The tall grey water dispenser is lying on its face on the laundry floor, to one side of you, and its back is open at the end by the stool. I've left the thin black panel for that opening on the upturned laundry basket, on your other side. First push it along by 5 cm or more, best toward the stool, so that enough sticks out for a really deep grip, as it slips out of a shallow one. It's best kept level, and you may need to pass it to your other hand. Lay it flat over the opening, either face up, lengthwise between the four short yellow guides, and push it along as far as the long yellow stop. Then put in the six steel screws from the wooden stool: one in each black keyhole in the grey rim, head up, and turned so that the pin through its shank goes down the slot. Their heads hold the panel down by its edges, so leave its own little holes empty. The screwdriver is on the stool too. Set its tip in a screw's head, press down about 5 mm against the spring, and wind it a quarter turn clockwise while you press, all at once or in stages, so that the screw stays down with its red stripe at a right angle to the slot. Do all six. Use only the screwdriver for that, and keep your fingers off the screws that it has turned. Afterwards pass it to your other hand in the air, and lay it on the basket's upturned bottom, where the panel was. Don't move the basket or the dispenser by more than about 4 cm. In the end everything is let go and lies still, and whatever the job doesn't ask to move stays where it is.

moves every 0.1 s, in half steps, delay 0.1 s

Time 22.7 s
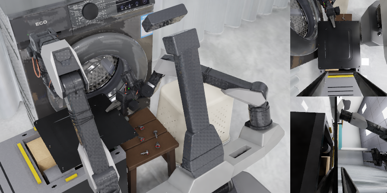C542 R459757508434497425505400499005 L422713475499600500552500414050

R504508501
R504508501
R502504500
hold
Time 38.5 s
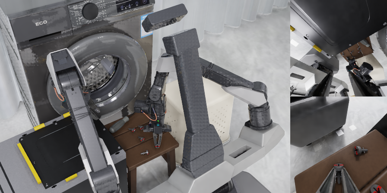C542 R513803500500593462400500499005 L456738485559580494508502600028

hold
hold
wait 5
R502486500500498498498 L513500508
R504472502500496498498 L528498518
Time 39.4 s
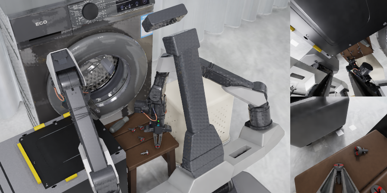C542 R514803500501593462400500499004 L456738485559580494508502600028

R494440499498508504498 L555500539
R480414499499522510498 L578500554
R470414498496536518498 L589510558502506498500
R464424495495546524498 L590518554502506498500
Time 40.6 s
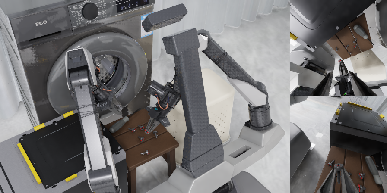C542 R502775497447582477437480575004 L477746498560580494508501600028

R473462490493548521498 L504500499
R473464490493548519498 L504500499
R471466490494548517498 L504500499
R471470488494548517498 L504500499
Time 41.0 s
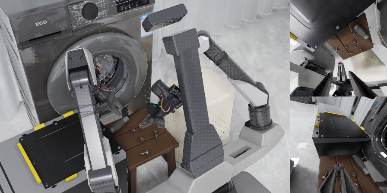C542 R496767497431573497472478593004 L477746498560580494508501600028

R469470488493548519498 L504500499
R467472488494548517498
R459472491496546518498
R446466495495544520498
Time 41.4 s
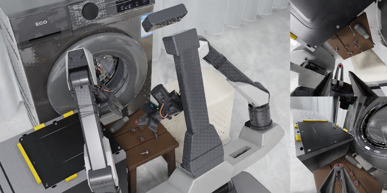C542 R491762497427565521510480598004 L478747498560580494508502600028

R447476501496524512498
R455488506
R473494509
R487498506
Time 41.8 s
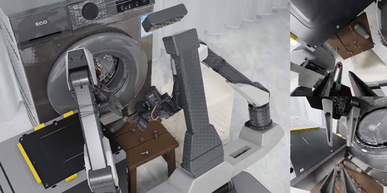C542 R483758497427561530525483595004 L478747498560580494508502600028

R496500503
R496500501
R496500501
R496500501
R496500501
hold
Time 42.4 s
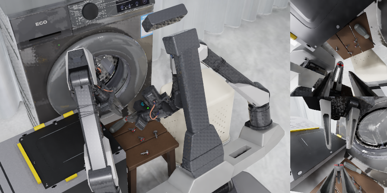C542 R482757497426561530526483595004 L478747498560580494508502600028

hold
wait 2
L504514501
L508526501
L506522499
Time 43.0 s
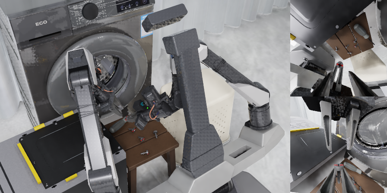C542 R482758497426561530526483595004 L478748498559580495508501600028

L508522497
L508520499
L508520497498500502500
L504514497
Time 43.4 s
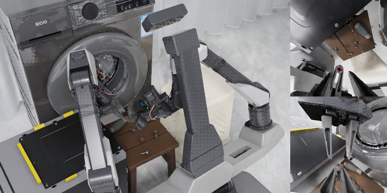C542 R482758497426561530526483595004 L480752498559580494508501600028

L506510497
L506512499
L506510499
L506512497
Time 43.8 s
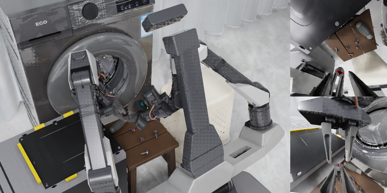C542 R482758497426561530526483595004 L481754498559581494508502600028

L508512497
L506510497
L504506499
hold
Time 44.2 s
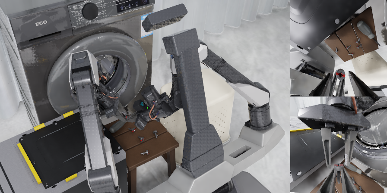C542 R482758497426561530526483595004 L482755498559581494508502600028

L500502500500500500472
L500502500500500500472
L500502500500500500485
L500500500500500500485
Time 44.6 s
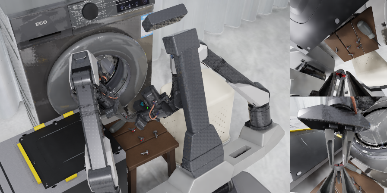C542 R482758497426561531526483595004 L482755498559581494508502600017

L500500500500500500485
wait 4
R500500500500498500517
R500500500500498500517
R502500502500500500513
hold
hold
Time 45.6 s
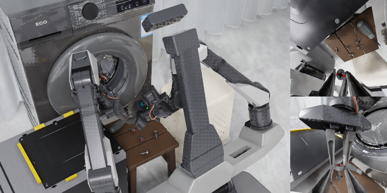C542 R482758497426561530525483595019 L482755498559581494508502600017

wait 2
R517488492 L486486500
R536478484500504502500 L472470498500502500490
R541480491507480495500 L431474485505510511490
R538496499514456488500 L394482476511516522490
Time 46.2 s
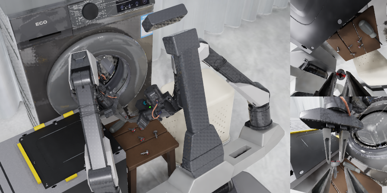C542 R485755496425560529524483596019 L479753496558581491511503599017

R528506520516450486500 L379492472513516526490
R519510529516452486500 L381498471513518528490
R511512528516452488500 L381502473513518528490
R509512527516452488500 L380502475511518526490
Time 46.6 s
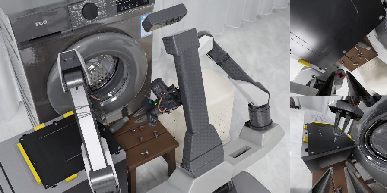C542 R490757497424565508486471595019 L457753491541591492527496596017

R506514529516454486500 L378500480511518526490
R500514528516454488500 L377500486511516526490
R496512530515452490500 L375494496513516526490
R498514530514452488500 L375492502513516526490
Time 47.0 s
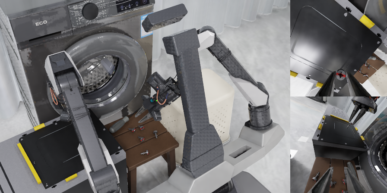C542 R492761501432573489449464578019 L435753487525597493542496591017

R496516530516452488500 L374492508511516526490
R494516528516452488500 L376496510509514523490
R497520526516452486500 L377496514509514521490
R499524524514452486500 L377494516509514521490
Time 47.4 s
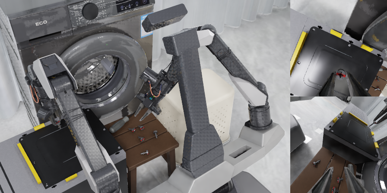C542 R492765506445580476422462550019 L412752489508600499554496584017

R497528524514452486500 L375496516509514521490
R497530524516450486500 L375500518509514521490
R497532522516450486500 L385512514508510519490
R497532520514452484500 L396522511506508515490
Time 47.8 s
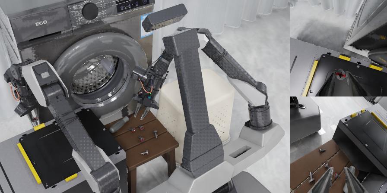C542 R492769510463588469407466513019 L389751493494600506564499577017

R497536520514452484500 L436532498503504508490
R497538520516450484500 L465540489
R500542518516450484500 L492532487
R500546516516450484500 L493518491
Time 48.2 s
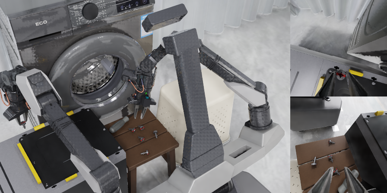C542 R492774515483594470406475475019 L378758493489599508566501575017

R500554512514452484500 L493510493
R503562506514454484500 L491508493
R505564491507474491500 L495502495
R509562475501492496500 L494498497
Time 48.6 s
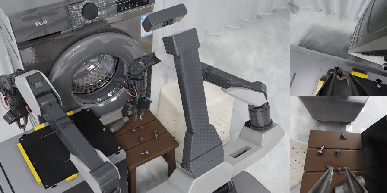C542 R492782519500597477417487445019 L378760492489599508566501575017

R513544475 L496498498
R508526481 L496498498
R504516486 L496498498
R504514488 L494496499
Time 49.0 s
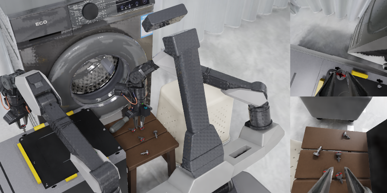C542 R493789516501597478418488444019 L378761492489599508566501575017

R505510491 L496496499
R503506490
R503504492
R503502492
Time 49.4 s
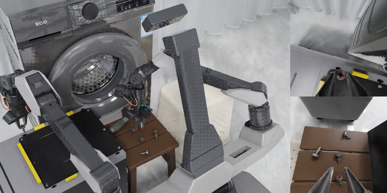C542 R493791516501597478418488444019 L377761492489599508566501575017

R503502492
R503502494
hold
hold
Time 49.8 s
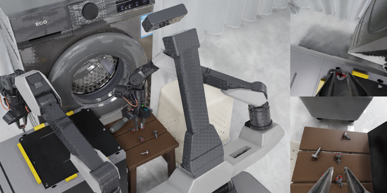C542 R493791515501597477418488444019 L377761492489599508566501575017

hold
R501506496 L500502498
R501512496 L501502494502498500490
R501512496 L501502496
R502514496 L501504494
R501514496 L501508496
R502512498 L501508496500498502490
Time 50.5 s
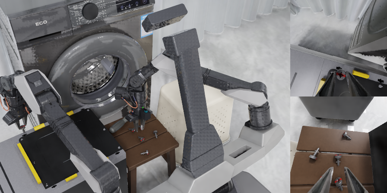C542 R493793514501597477418488443019 L377761491489599509566501575017

R502514498 L499508496
R500514498 L498508498
R502512498 L498506498
R502514498 L499508496
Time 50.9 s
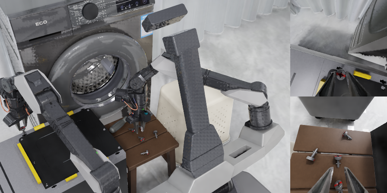C542 R493795513501597477418488443019 L377762491488599509566501576017

R500514498 L497510496
R502514498 L496510498
R502514498 L498512498
R500514498 L500514500
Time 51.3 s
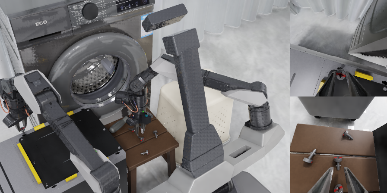C542 R493798513501597477418488443019 L377763490488599509565501576017

R502514500 L502512498
R502514500 L502514500
R500514500 L502516500
R500512500 L502514500
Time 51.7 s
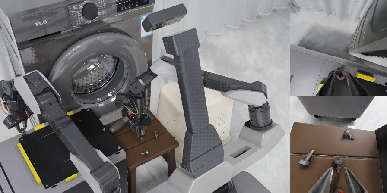C542 R494800512502597477418488443019 L377764490488599509565501576017

R500514500500498500500 L500518502
R500516498 L500520502
R500514498 L498518502
R498506502500500500493 L498510500
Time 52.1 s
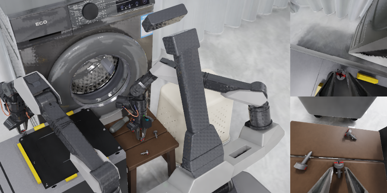C542 R495803511503597477419489442019 L377767490489599509565501576017

R498500504500500500493 L500506500
R499500504500500500495 L500504502
hold
hold
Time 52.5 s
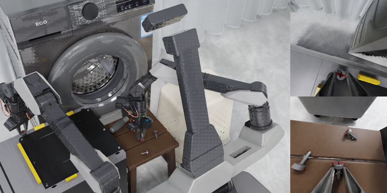C542 R494803511503597477419489442013 L377767490489599509565501576017

hold
R500500498
R502500496
R505498495
